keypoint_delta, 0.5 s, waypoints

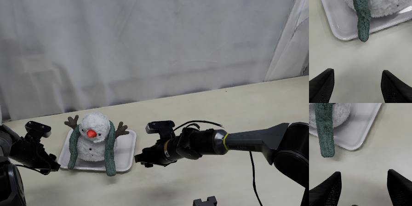R -8 754 594, -43 80 42, 88 27 39, 54. L -326 761 580, 19 91 38, 90 -1 -43, 55. Camera 896, 0 66 75, 100 0 0

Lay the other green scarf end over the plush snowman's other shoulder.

R512494498497499499505500502 L497496491505500494498501500
